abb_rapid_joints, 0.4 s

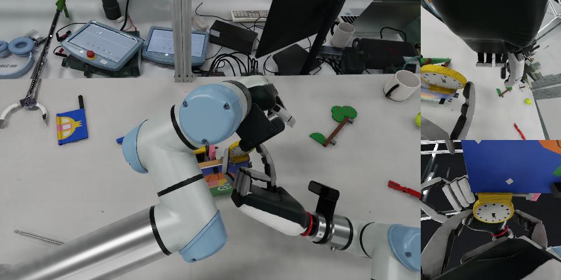R joints 25 -86 112 -152 -91 -259, 490 -131 269, 85 18 50, -20 98 -3, 62, tips 31 93 210, 31 169 208, 11 102 144, -14 105 142, -31 108 141. L joints -28 -154 -84 -110 -76 -140, 563 -252 273, -23 -77 -60, 88 10 -46, 19, tips -28 103 208, -31 136 210, -15 98 148, 10 103 143, 26 109 141. Camera 189 -13 804, 52 -6 -85, -5 -100 4
T_ROB_R: MoveAbsJ [25.1,-86.1,112.5,-151.7,-91.5,-259.2], vmax, fine, tool0;
T_ROB_R: g_MoveTo 62.3;
T_ROB_R: Set_thumb [31.1,93.3,210.2];
T_ROB_R: Set_index [31.4,168.6,208.5];
T_ROB_R: Set_middle [11.0,102.3,144.2];
T_ROB_R: Set_ring [-14.0,104.6,142.2];
T_ROB_R: Set_little [-31.4,107.9,141.2];
T_ROB_L: MoveAbsJ [-28.3,-154.4,-84.4,-110.1,-75.5,-140.1], vmax, fine, tool0;
T_ROB_L: g_MoveTo 19.4;
T_ROB_L: Set_thumb [-28.0,102.7,208.5];
T_ROB_L: Set_index [-31.0,136.5,210.3];
T_ROB_L: Set_middle [-14.5,97.9,147.9];
T_ROB_L: Set_ring [9.8,103.3,143.4];
T_ROB_L: Set_little [26.4,108.6,140.6];

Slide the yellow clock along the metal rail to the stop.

T_ROB_R: MoveAbsJ [24.2,-84.1,112.4,-153.5,-91.5,-259.8], vmax, fine, tool0;
T_ROB_R: g_MoveTo 17.2;
T_ROB_R: Set_thumb [31.3,92.8,210.4];
T_ROB_L: g_MoveTo 25.9;
T_ROB_L: Set_thumb [-27.7,103.6,207.9];
T_ROB_L: Set_index [-31.0,136.4,210.2];
T_ROB_L: Set_ring [9.7,103.3,143.1];
T_ROB_L: Set_little [26.4,108.6,140.5];
